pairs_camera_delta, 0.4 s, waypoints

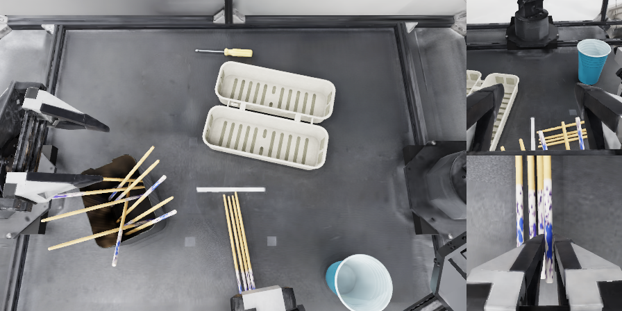R 42 267 609, -11 -24 97, 98 -17 6, 5. L -169 -4 393, 98 8 16, -3 96 -28, 57. Camera 691, 0 -28 -96

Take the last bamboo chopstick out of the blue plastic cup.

R: position x=+2 y=-1 z=+10 rotation rx=+0.5 ry=+0.3 rz=-0.7 grip=-5 | L: position x=+2 y=+32 z=+21 rotation rx=-19.9 ry=-26.7 rz=+1.7 grip=-21
